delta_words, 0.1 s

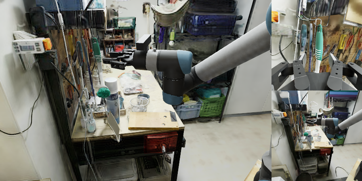R -104 186 647, -93 3 35, 35 -13 93, 50. Camera 595, -1 46 89, 100 3 0

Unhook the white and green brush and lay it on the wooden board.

R left 38 up 2 away 18 tipaway 0
